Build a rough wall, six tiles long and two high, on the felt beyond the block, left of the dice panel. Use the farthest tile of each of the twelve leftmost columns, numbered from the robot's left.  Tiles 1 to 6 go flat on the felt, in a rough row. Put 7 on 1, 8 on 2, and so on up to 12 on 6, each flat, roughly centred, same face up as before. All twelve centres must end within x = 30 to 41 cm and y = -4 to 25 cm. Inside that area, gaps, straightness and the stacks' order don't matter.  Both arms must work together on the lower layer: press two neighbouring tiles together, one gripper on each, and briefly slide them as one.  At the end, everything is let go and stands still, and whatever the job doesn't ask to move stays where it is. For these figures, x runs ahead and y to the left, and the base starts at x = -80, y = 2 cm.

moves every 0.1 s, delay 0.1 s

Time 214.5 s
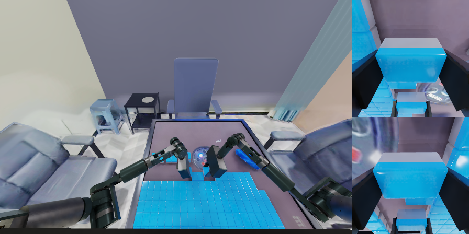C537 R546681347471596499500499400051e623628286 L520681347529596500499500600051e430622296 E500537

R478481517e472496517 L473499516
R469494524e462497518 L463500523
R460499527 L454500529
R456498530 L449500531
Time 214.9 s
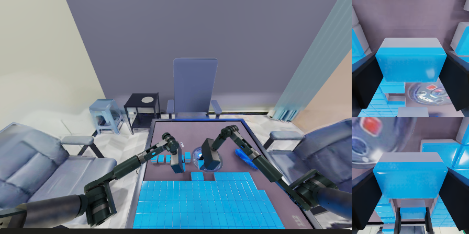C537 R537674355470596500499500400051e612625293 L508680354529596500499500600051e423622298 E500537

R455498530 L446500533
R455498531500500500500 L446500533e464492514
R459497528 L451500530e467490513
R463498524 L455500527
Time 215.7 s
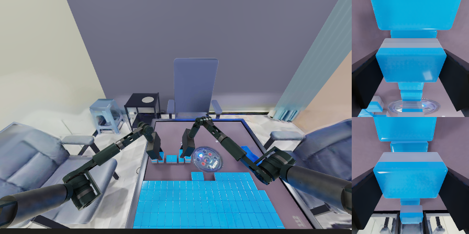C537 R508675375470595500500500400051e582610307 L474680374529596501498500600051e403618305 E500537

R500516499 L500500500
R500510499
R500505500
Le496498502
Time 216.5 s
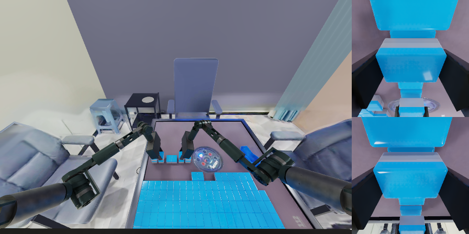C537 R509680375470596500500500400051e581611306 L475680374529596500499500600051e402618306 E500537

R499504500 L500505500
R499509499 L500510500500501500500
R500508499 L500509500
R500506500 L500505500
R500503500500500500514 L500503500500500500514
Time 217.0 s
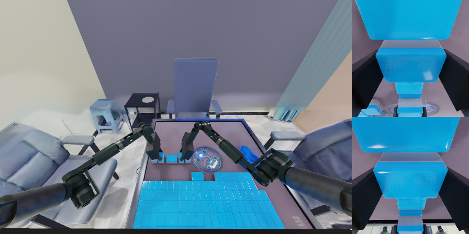C537 R509683375470596500500500400051e581611306 L474683375529596501499500600051e402618306 E500537

R500501500500500500514 L500501500500500500514
R500494500500500500506 L500494500500500500505
R500487500 L500488500
R500483500 L500483500
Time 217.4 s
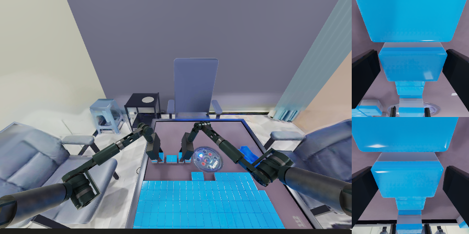C537 R508682374470596499500499400064e581611306 L474682375529596500499500600064e402618306 E500537

R500482501 L500480500
R503489498 L506488498
R507497494 L512497495
R514501488500501502500 L525500488500500498500e506502499
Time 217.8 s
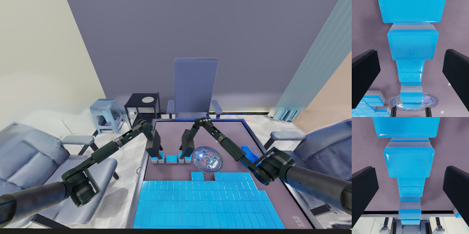C537 R509675374470595500500500400064e583611306 L475676374529596501499500600064e403617306 E500537

R518501483 L535500482e510504497
R524502479500500502500 L543501478500500497500
R526502476500500503500 L550500475500500496500
R530503474500500503500 L554500472500500497500
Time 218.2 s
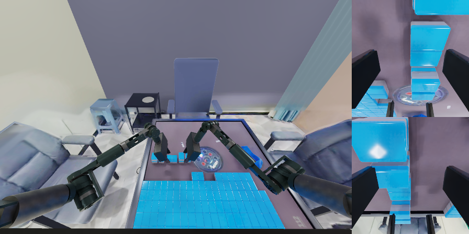C537 R517675367467594500500500400064e594619301 L490676367533595501498500600064e409618305 E500537

R530502472499500503500 L557500471500501497500
R530503473499500503500 L556501471500501496500
R528503475500500503500 L553501473500500496500
R525512477 L546509476
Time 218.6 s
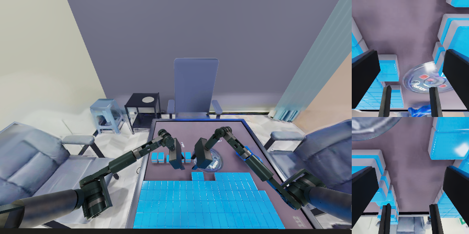C537 R530676354461592500500500400064e610628290 L516676354538592501498499600064e422621300 E500537

R522520480500501502500 L540518478500500498500
R516517485 L528516484e521505487
R511512490 L518511489499501499500e516504489
R505505496 L509505494
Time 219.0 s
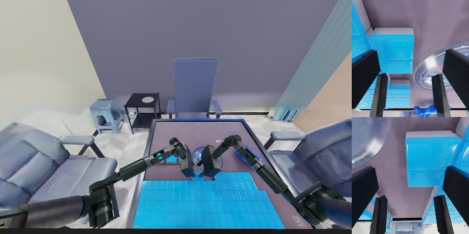C537 R536682348460592500499499400064e618632283 L528681348540592502498499600064e430622297 E500537

R502502499 L503502498
hold
hold
hold
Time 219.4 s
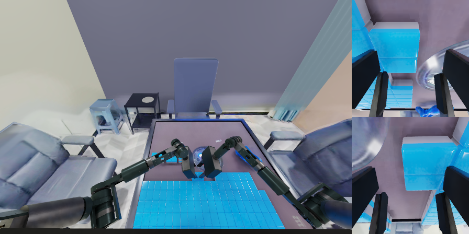C537 R537683347460592500499499400064e619632282 L530682347540592501499500600064e432622295 E500537

hold
R501505500500499501500 L500505500
R501509501 L500510500
R502509500 L499509500
R502507500 L498506500
R502504503 L498503503
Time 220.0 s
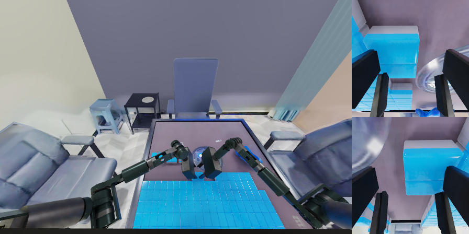C537 R537685348459591500500500400064e619632282 L530685347541591501499500600064e432622295 E500537

R502501507 L498501506
R501500511 L499500511
R500500514 L499501515
R500500515 L499500516
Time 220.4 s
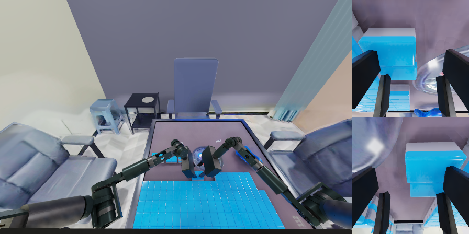C537 R537685351458591499500499400065e618632283 L529685350541591500499500600064e433620297 E500537

R500500514 L499500515
R500496509 L499496511
R500492506 L499491506
R501491493 L500491492
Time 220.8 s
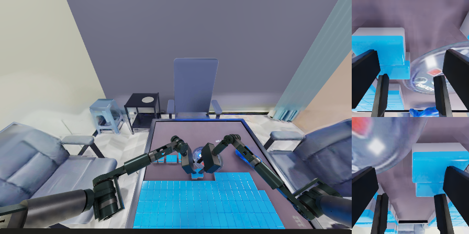C537 R538685356459591499500499400065e616630286 L529684355540591501499500600064e433616300 E500537

R502493481 L499493481
R503498480 L498499480
R502501484 L498502483
R501502491e500506492 L499502490
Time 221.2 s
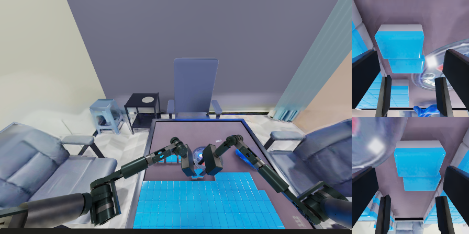C537 R538682350459591500500500400065e619631283 L529682349541591501499500600064e431620298 E500537

R500501497e497504496 L500501497
hold
hold
hold
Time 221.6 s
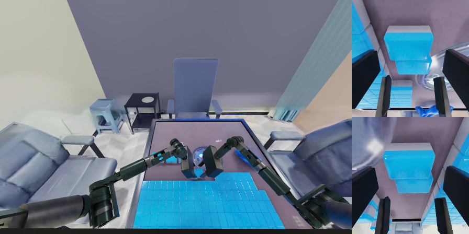C537 R539683348459591499500499400065e619632281 L529682348541591501499500600064e430621297 E500537

R500502501 L500503498
R500505503501499500500 L501505496
R500508502 L501509497
R500510500 L500511499
R500513499 L499513500e503506492
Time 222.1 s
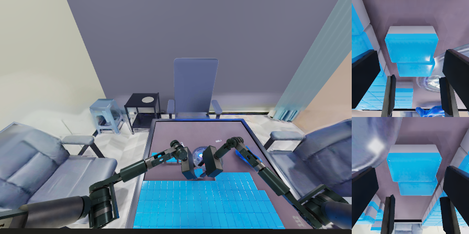C537 R538685349459591500501501400065e618633281 L529685347541591501499500600064e430622296 E500537

R500515500 L500515500e504506492
R500511499 L501511498
R500506499 L500506499
R500502500500500500481 L500503500500500499481
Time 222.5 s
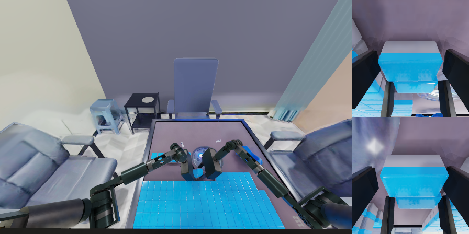C537 R539689349459591500501501400065e618633280 L528690347540592501499499600064e431623294 E500537

R500501500500500499481 L500501500500500499481
R500500500500500500492 L500499500500500500493
R500499500500500500495 L500499500500500500495
R494493504500500500495 L494493504500500500495
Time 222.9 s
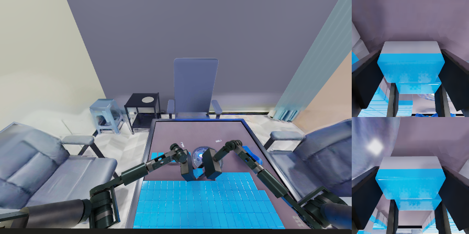C537 R539690349459591500501501400051e617633281 L528690347541591501499499600051e430624294 E500537

R488487507500500500495 L488487508500500500495
R476478515500500500505 L476479516500500500505
R467471521 L466473523
R458464526 L458469529
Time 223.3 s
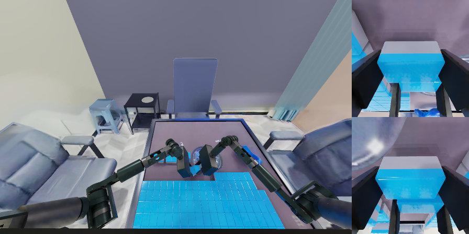C537 R532684353460591500501500400051e611631286 L521683351541591500499500600051e426623297 E500537

R453461529e452480531 L453468532
R451475530e449479526 L451481534
R450491529500501501500 L451495533
R456498525 L456500529e470490513
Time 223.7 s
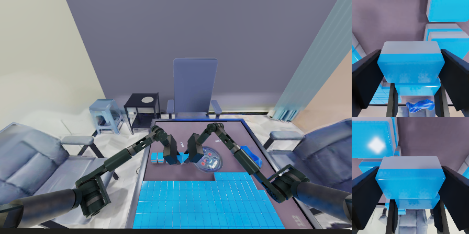C537 R513673365459591500500500400051e593622298 L502673364541591501499500600051e414620302 E500537

R459496522 L461500526e474488513
R472500516 L470499520
R481502510 L480500513
R492511505 L491509506
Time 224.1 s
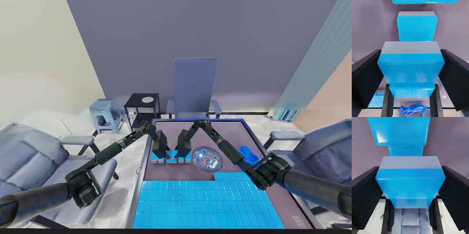C537 R499673373459591500500500400051e579613304 L488674373541591501499500600051e405617306 E500537

R497517501 L498517502
R500516500 L500515500
R500511499 L499511499
R499504499 L500505499
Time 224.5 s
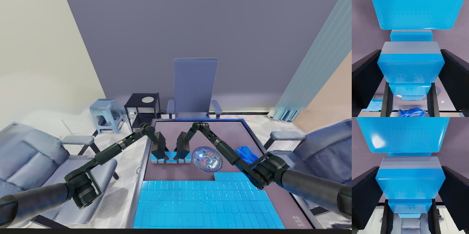C537 R498680374459591500500500400051e576612304 L486680374541591501498500600051e405617306 E500537

Le497497503
Le497497503
hold
hold
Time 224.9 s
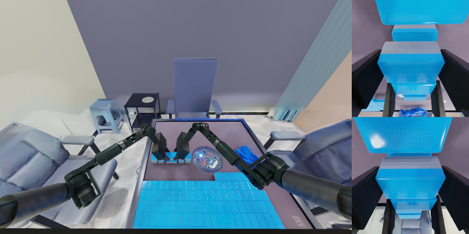C537 R498680374459591500500500400051e576612304 L487680373541591500499500600051e404617306 E500537

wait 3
R501503501 L499502502
R501506502 L498504503
R500506501 L499506501
R500506500 L500506500
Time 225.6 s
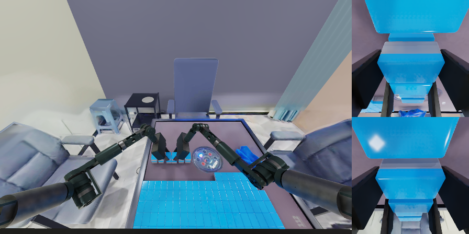C537 R498681374459591500500500400051e576612304 L486681374541591501499500600051e404617306 E500537

R500505500 L500505500
R500505500 L500505500
R500503500500501500514 L500503500500501501514e497496504
R500501499500501500514 L500501500500501501514e496495505
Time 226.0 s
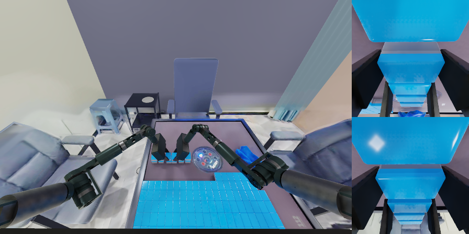C537 R498683374459591500500500400055e576612304 L486683375541591501499500600055e404617306 E500537

R500495499500500500505e506498503 L499494501500500500505
R500488500e507496505 L499488500
R502479501 L500479500
R501473501 L500472501
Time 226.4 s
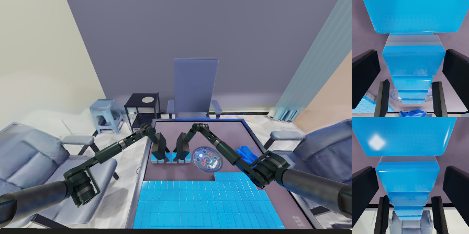C537 R498678374459591500500499400064e578612305 L486679374540592500499500600064e402615308 E500537

R510466496500500498500 L490465496501500502500
R520461491500500496500 L480462490501500504500
R532476486501500495500 L468476485500501506500
R541492480501501493500 L460490481500501507500
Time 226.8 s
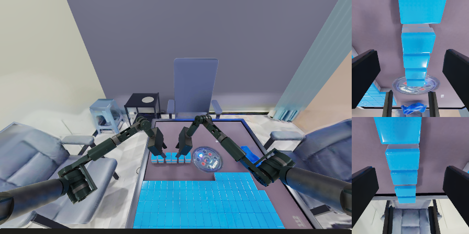C537 R503665371462593500500499400064e583612306 L481666371537593501500499600064e397614308 E500537

R536501482500501493500 L465498483500500506500
R527502487500500495500 L473501486500500505500
R514501493 L486501493
R505501499 L496501498e500505496
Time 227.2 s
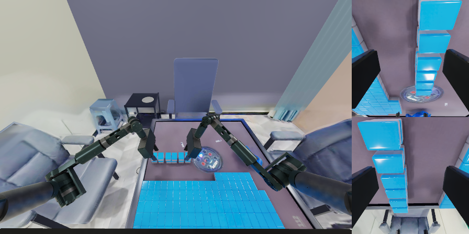C537 R516664365470595500499500400064e593616304 L468664365529596500500500600064e388615306 E500537

Le502504497
hold
hold
hold
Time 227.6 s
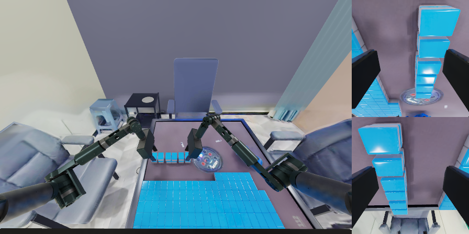C537 R517665365471596500499500400064e594617303 L467665365528596500500500600064e388616306 E500537

hold
hold
hold
hold
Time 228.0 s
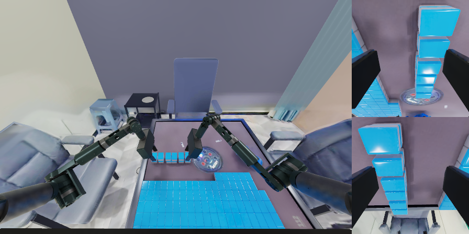C537 R517665365471596500499500400064e594617303 L467665365528596500500500600064e388616306 E500537

hold
hold
hold
hold
